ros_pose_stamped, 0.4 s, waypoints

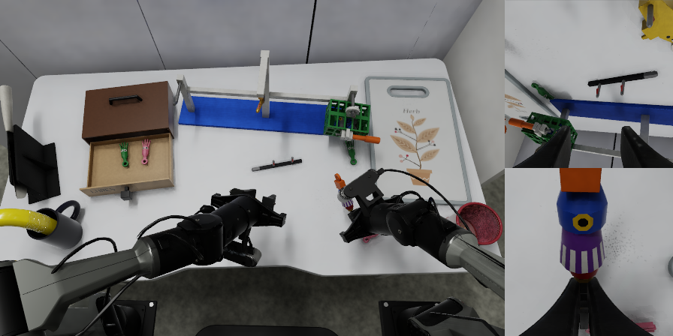R 219 -196 73, 32 23 -92, 56 -83 -1, 5. L 233 7 155, 56 -37 -74, 35 92 -19, 36. Camera 3 -5 844, 40 4 -92, 0 -100 -4
right_pose: {position: {x: 0.2191, y: -0.1961, z: 0.0729}, orientation: {x: -0.937, y: -0.284, z: -0.191, w: 0.065}}
right_gripper: {position: 0.0046}
left_pose: {position: {x: 0.2332, y: 0.0067, z: 0.1548}, orientation: {x: 0.138, y: 0.924, z: -0.152, w: 0.323}}
left_gripper: {position: 0.0362}

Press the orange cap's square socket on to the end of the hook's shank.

right_pose: {position: {x: 0.1492, y: -0.1424, z: 0.1058}, orientation: {x: -0.925, y: -0.270, z: -0.084, w: 0.253}}
right_gripper: {position: 0.0000}
left_pose: {position: {x: 0.2392, y: 0.0078, z: 0.1692}, orientation: {x: 0.132, y: 0.918, z: -0.159, w: 0.338}}
left_gripper: {position: 0.0360}
